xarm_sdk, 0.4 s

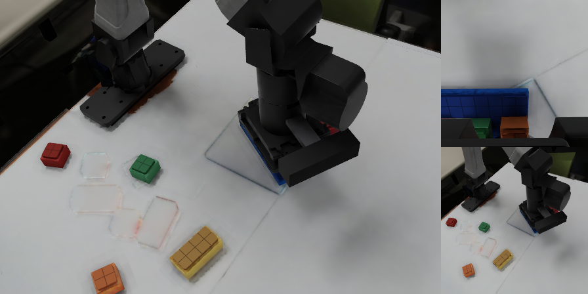R 273 12 28, -2 0 -100, -46 -89 0, 29. Camera 557 -349 605, -45 42 -79, 78 61 -12
arm.set_servo_cartesian([273.1, 12.0, 28.4, 179.8, 1.0, -27.2])
arm.set_gripper_position(329)

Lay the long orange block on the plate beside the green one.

arm.set_servo_cartesian([273.6, 12.8, 28.1, 179.9, 0.9, -27.1])
arm.set_gripper_position(464)
